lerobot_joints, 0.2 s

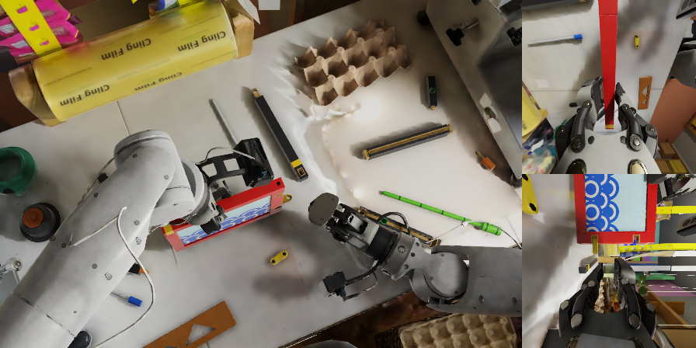R joints 21 -9 -61 -127 -123 38 19, 393 -181 86, 79 61 1, 0 -1 100, 18. L joints 138 77 -152 -78 -28 -37 -61, 435 -19 171, -1 -26 -97, -100 2 0, 19. Camera 200 2 1063, 28 -12 -95, -39 -92 0
{"right_j1.pos": 21.3, "right_j2.pos": -9.1, "right_j3.pos": -61.1, "right_j4.pos": -126.6, "right_j5.pos": -122.7, "right_j6.pos": 38.2, "right_j7.pos": 19.2, "right_grip.pos": 15, "left_j1.pos": 138.2, "left_j2.pos": 77.4, "left_j3.pos": -152.2, "left_j4.pos": -77.6, "left_j5.pos": -27.8, "left_j6.pos": -37.0, "left_j7.pos": -60.7, "left_grip.pos": 16}

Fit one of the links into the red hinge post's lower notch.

{"right_j1.pos": 21.3, "right_j2.pos": -9.1, "right_j3.pos": -61.1, "right_j4.pos": -126.6, "right_j5.pos": -122.7, "right_j6.pos": 38.2, "right_j7.pos": 19.2, "right_grip.pos": 15, "left_j1.pos": 138.7, "left_j2.pos": 77.2, "left_j3.pos": -152.0, "left_j4.pos": -77.9, "left_j5.pos": -27.0, "left_j6.pos": -36.8, "left_j7.pos": -60.0, "left_grip.pos": 4}
